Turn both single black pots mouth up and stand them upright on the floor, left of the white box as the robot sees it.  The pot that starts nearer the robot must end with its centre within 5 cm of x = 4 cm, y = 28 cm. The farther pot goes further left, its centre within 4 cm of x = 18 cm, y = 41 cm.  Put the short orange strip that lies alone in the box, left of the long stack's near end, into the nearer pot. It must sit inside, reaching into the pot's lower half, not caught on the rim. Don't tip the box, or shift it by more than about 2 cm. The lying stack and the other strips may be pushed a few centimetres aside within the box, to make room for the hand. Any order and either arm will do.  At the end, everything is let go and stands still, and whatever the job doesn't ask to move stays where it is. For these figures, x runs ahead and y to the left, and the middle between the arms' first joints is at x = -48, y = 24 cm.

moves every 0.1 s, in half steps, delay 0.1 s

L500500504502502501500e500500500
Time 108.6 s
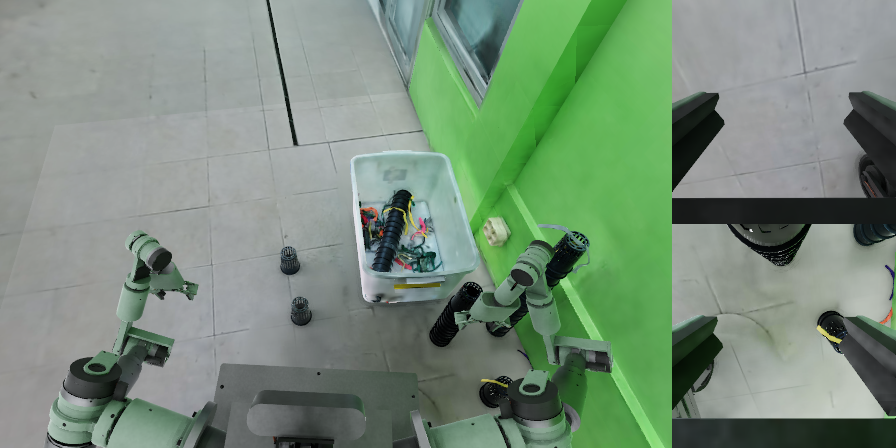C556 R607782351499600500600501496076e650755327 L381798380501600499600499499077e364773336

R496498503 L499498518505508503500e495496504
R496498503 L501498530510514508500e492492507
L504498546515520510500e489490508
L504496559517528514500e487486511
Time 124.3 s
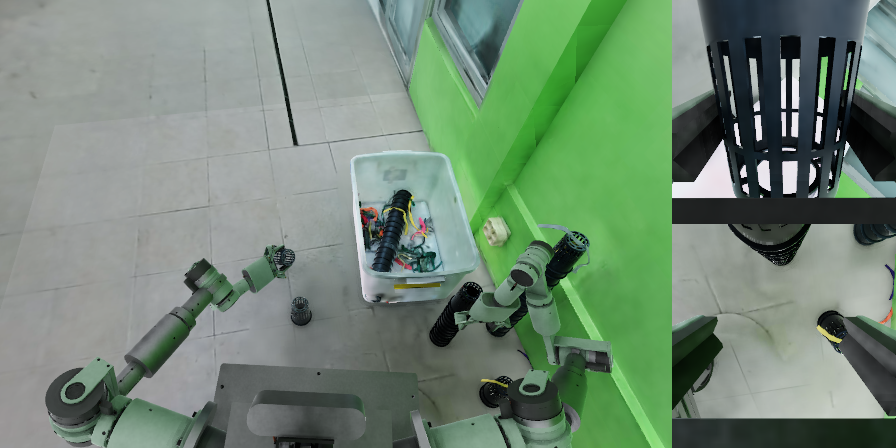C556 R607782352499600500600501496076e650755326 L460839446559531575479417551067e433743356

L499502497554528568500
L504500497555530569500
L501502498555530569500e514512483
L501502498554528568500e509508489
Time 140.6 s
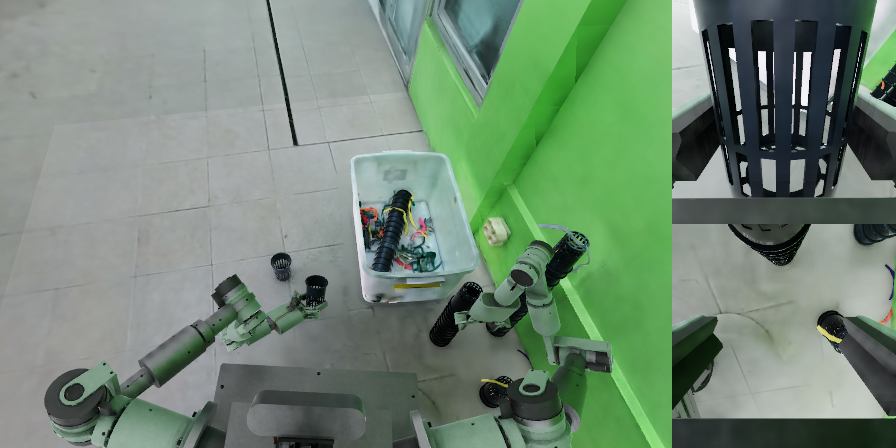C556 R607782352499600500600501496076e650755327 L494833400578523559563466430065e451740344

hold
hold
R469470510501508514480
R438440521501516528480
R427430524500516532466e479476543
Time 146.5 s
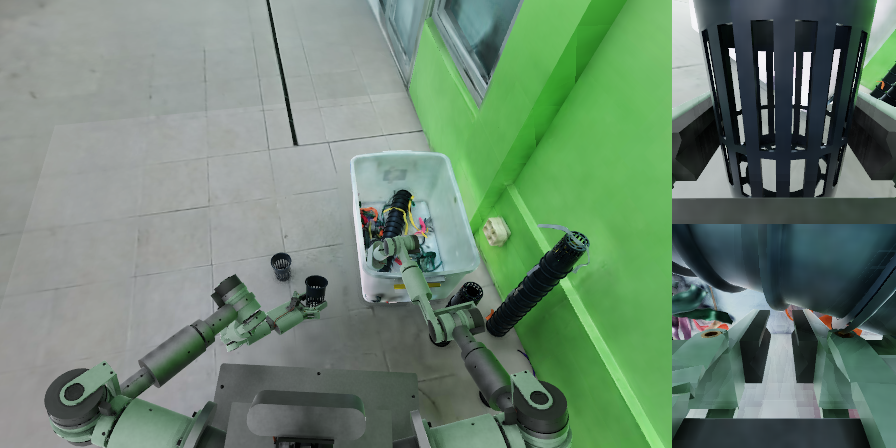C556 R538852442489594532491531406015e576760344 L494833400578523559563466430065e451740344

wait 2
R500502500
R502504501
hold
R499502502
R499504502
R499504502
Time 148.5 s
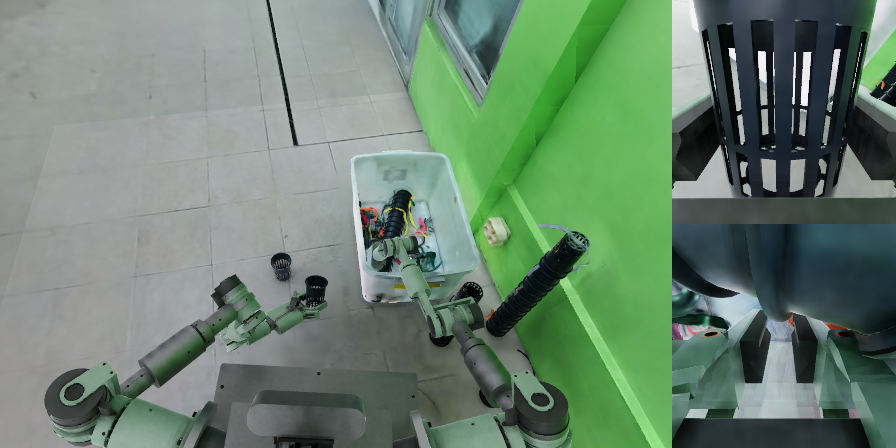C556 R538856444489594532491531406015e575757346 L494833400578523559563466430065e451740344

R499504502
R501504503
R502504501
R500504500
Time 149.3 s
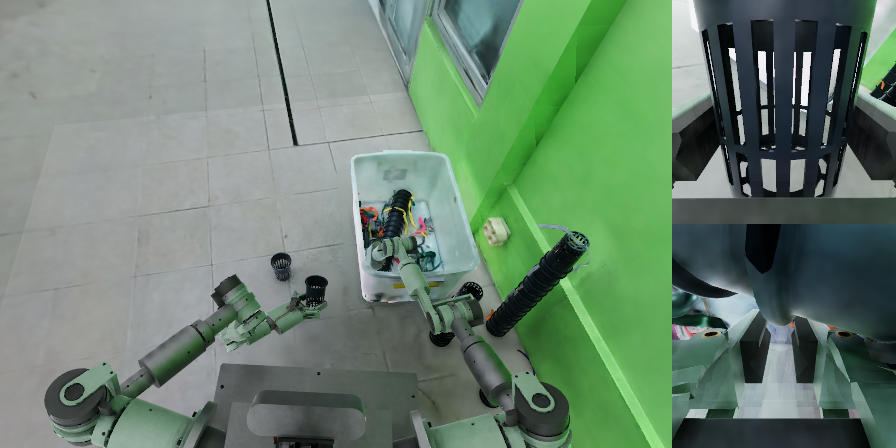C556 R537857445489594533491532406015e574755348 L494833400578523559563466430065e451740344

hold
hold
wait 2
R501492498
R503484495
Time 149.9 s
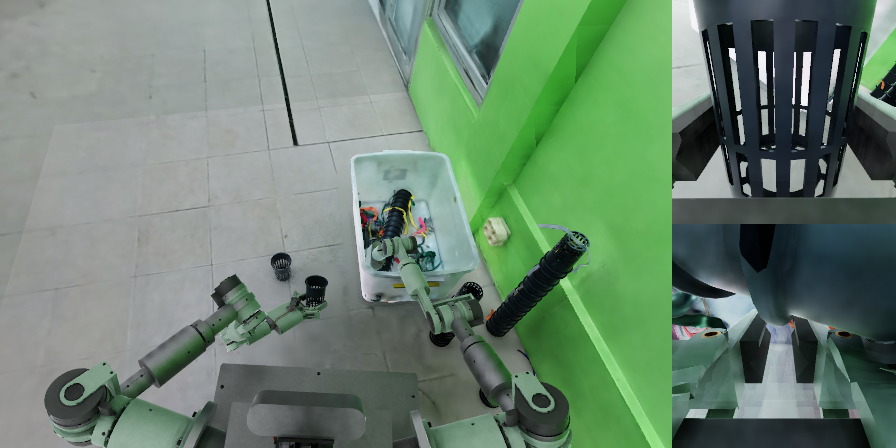C556 R537856445489594533491532406015e574756347 L494833400578523559563466430065e451740344

R501490494
R499500493
hold
hold
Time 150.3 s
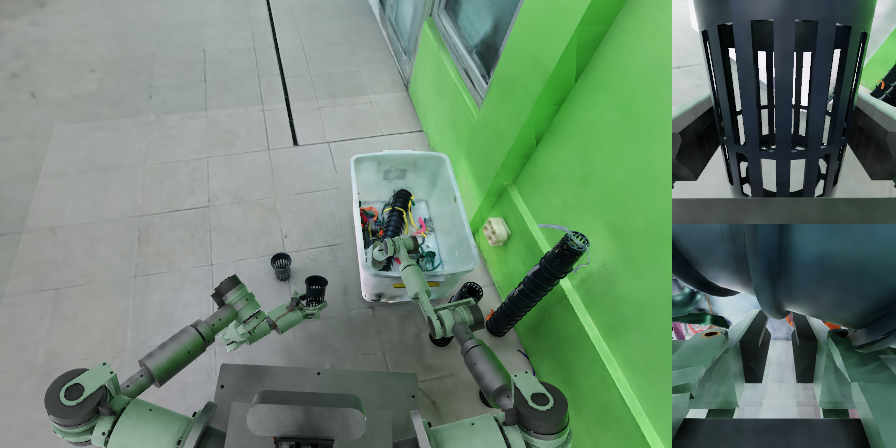C556 R538855444489594533491532406015e575758346 L494833400578523559563466430065e451740344

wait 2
R500502500
R500504500
hold
R499504502
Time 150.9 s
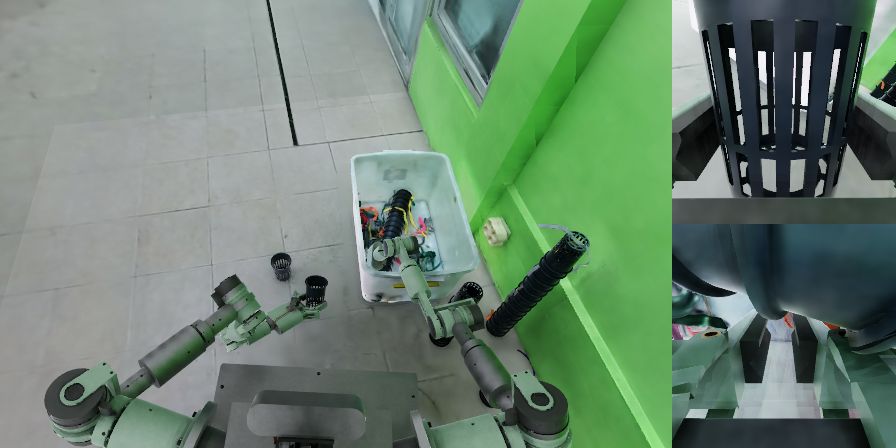C556 R538855444489594532490532406015e575758346 L494833400578523559563466430065e451740344

R499506502
R499504502
R500500500
hold
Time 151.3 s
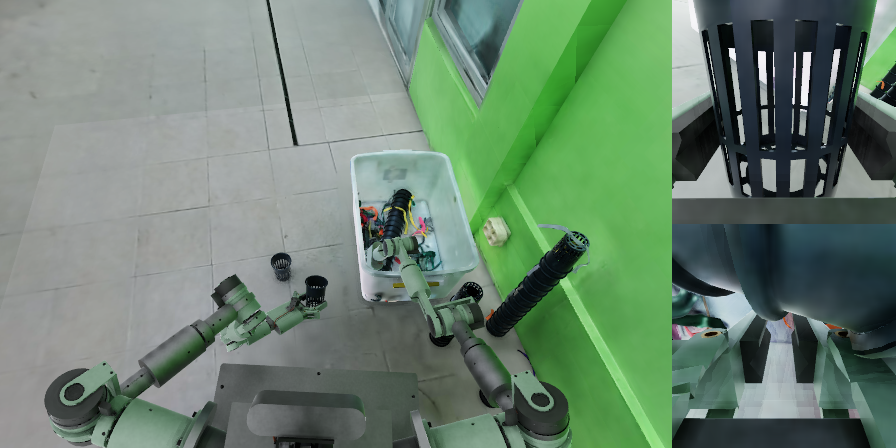C556 R538856444489594533490532406015e575757346 L494833400578523559563466430065e451740344

hold
hold
hold
R499498502
R500494504
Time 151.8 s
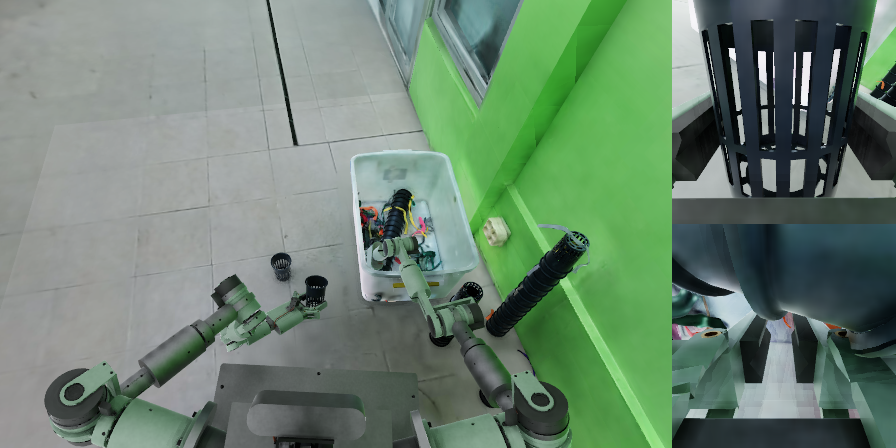C556 R538856444489594533491532406015e575757346 L494833400578523559563466430065e451740344

R501496503
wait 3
R500498504
R499494506
R499494506
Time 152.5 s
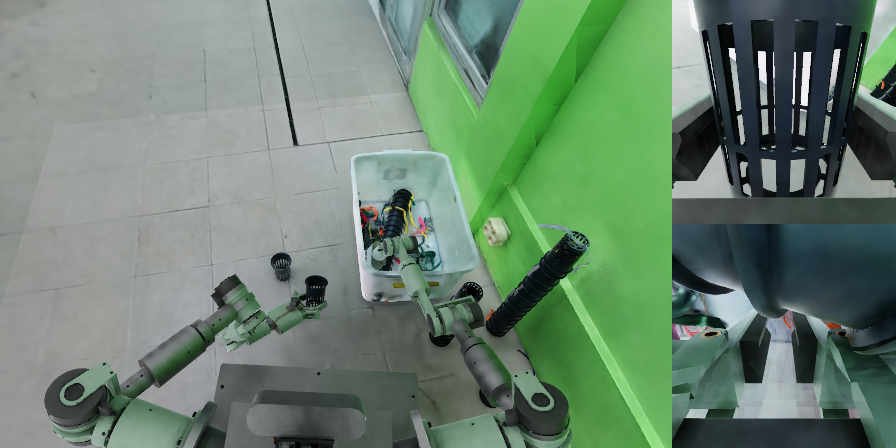C556 R538855445489594532491531406015e575756347 L494833400578523559563466430065e451740344

hold
hold
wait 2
R500502500
R499504502
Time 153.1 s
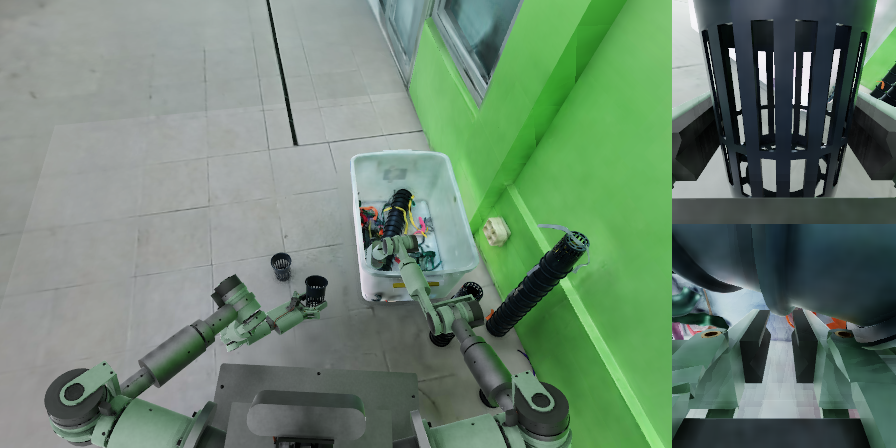C556 R538855445489594532491531406015e574756347 L494833400578523559563466430065e451740344

R499504502
hold
R499502502
R499504502
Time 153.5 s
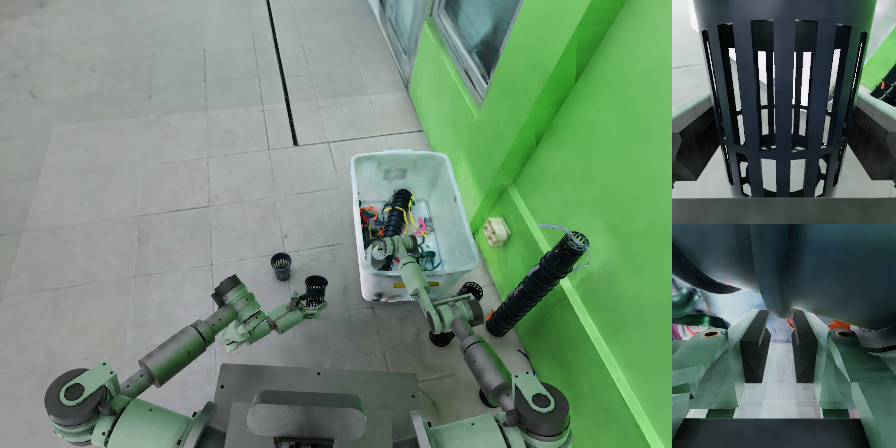C556 R538856445489594532491531406015e574755348 L494833400578523559563466430065e451740344

R500504500
R500506500
R500506500
R500500500
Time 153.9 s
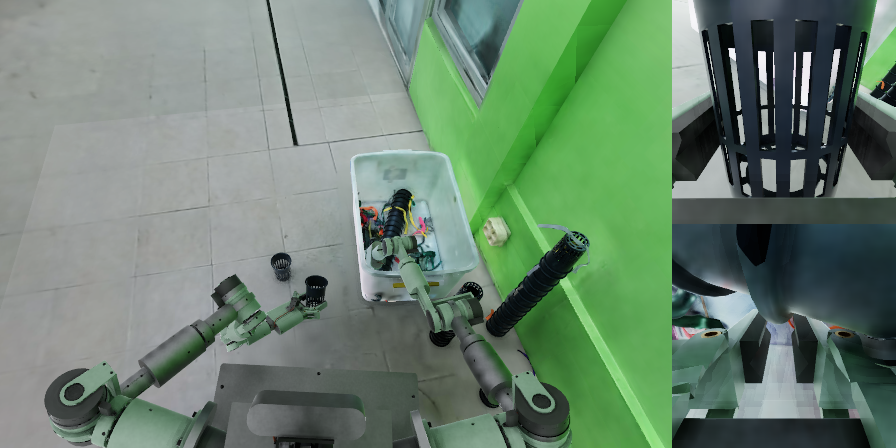C556 R537857445489594532491532406015e574754349 L494833400578523559563466430065e451740344

R500500500
hold
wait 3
R500504500
R500508500
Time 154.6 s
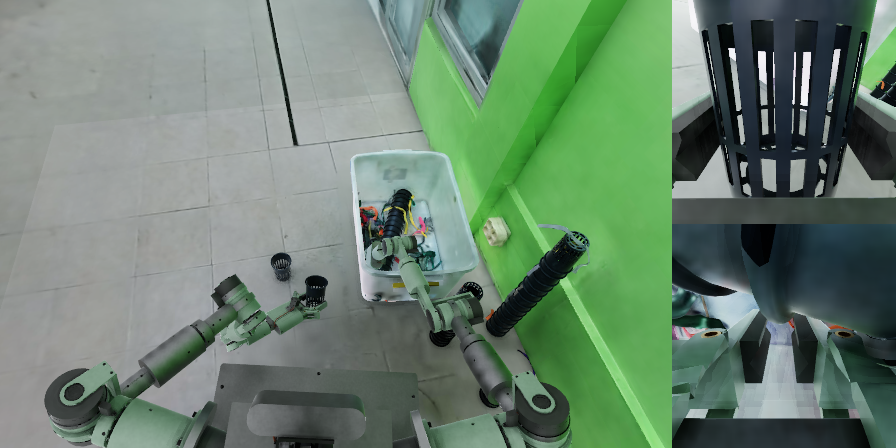C556 R537857446489594533491532406015e574754348 L494833400578523559563466430065e451740344

R500504496500500500494
R501502489500500500494
R502502492500500500492
R501502498500500500494
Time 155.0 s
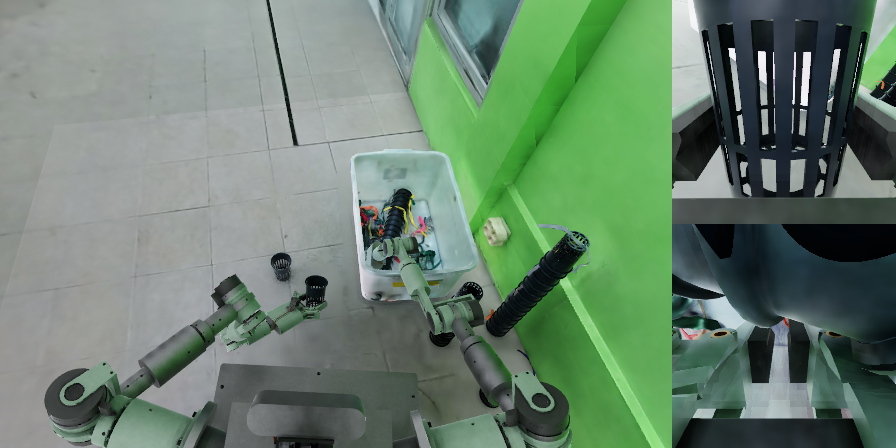C556 R538857445489594533490532406007e575756347 L494833400578523559563466430065e451740344

R503454504500500500495
R505404507
R510388503
R513390498
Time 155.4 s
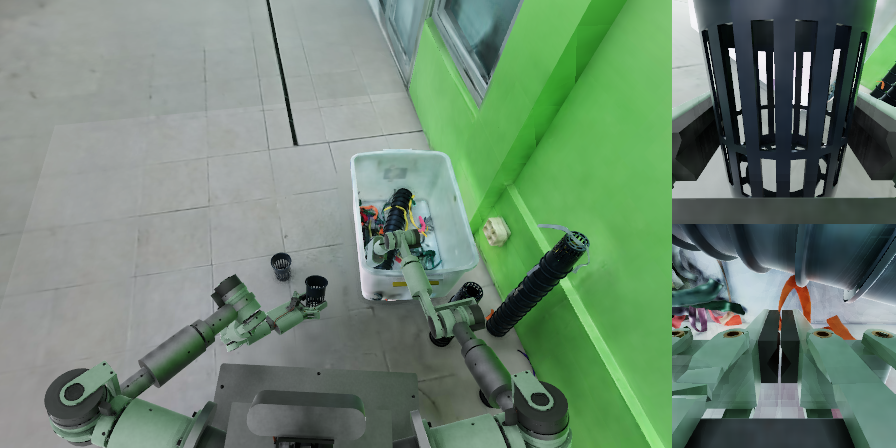C556 R538841445488594533491532406001e576758346 L494833400578523559563466430065e451740344

R513388493500500500504
R512388491
R510390490
R508388486
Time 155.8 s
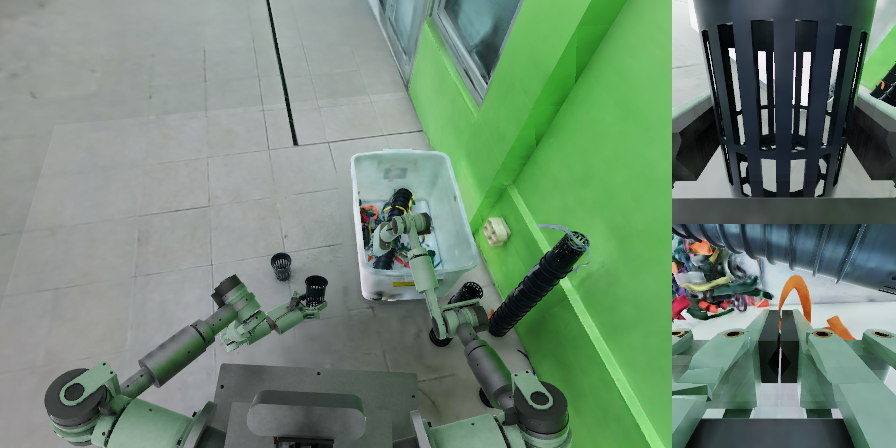C556 R541817443489594533491532406001e578758347 L494833400578523559563466430065e451740344

R503386486
R502388485e484470521
R496388482e479466521
R492388482503498499500
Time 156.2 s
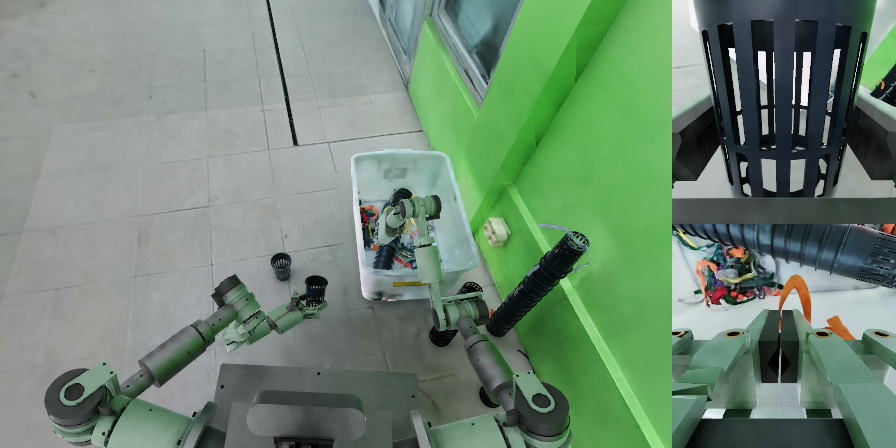C556 R542793440489594533491532406001e577753350 L494833400578523559563466430065e451740344

R469394478513486498500
R450400475521478495500
R434410470523476495500
R427418471523474495500
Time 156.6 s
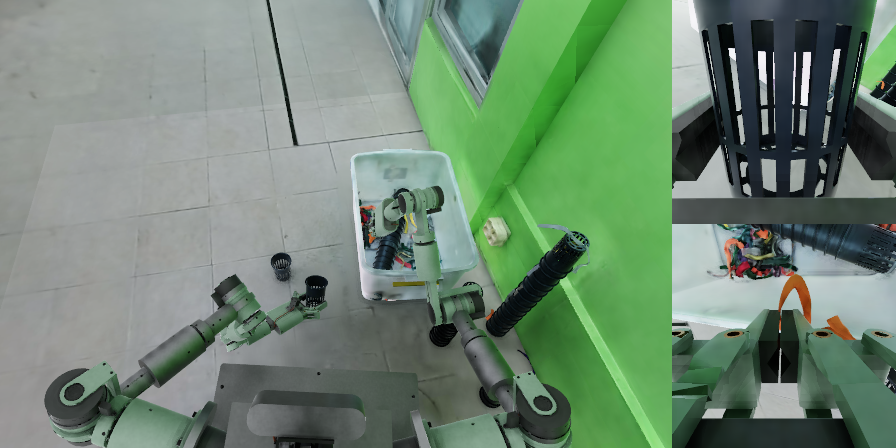C556 R532771434486589543504544410001e573749352 L494833400578523559563466430065e451740344

R424422472523474496500
R426424473523474496500
R458456486513486498500
R490490497
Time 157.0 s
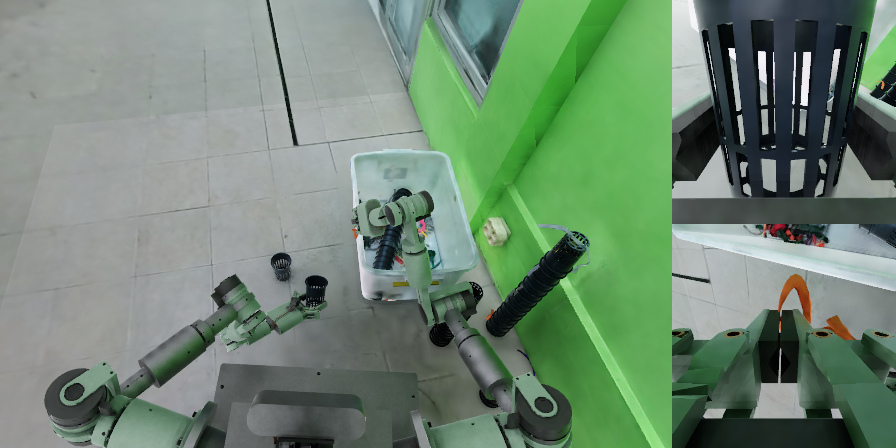C556 R518757429480583552520556420001e568748351 L494833400578523559563466430065e451740344

hold
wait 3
R495504502503500499500e501502498
R484516505506500497500e505512496
R468534508513500493500e512522491
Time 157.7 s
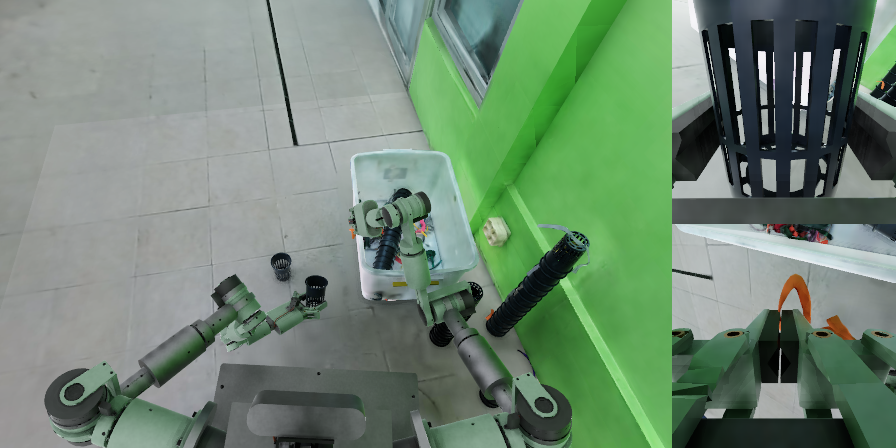C556 R517758430481582554520557420001e568750350 L494833400578523559563466430065e451740344

R452552503517498494500e518532485
R438568496517496494500e521538482
R428582485517492494500e525540480
R423598469516488495500e529542477
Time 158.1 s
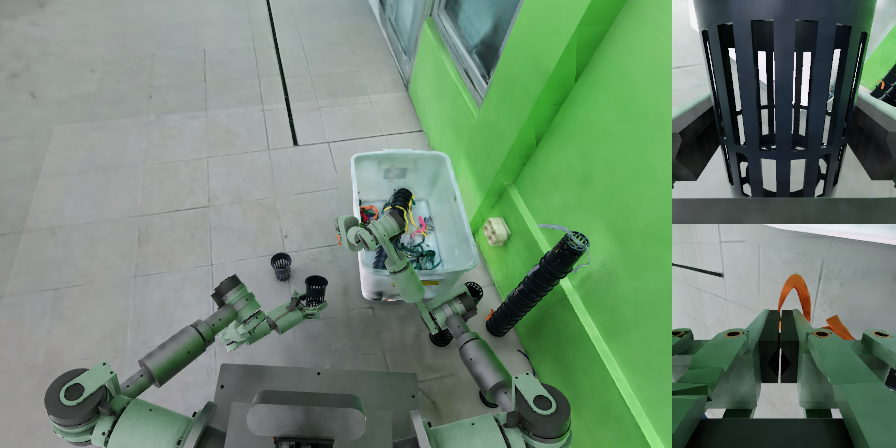C556 R504772429483575564525566429001e572756347 L494833400578523559563466430065e451740344

R422608455514486499500e532542474
R432606446509484500500e530536478
R444598444504484500500e527530481
R457578449502488501500e519522486
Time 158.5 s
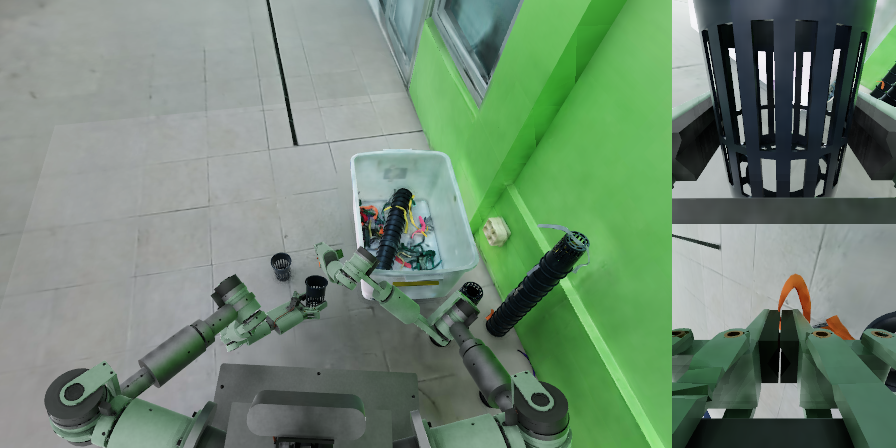C556 R489794418476570567532571437001e578763343 L494833400578523559563466430065e451740344

R474548468502492501500e512512491
R491518488e505506496
R499504497
hold
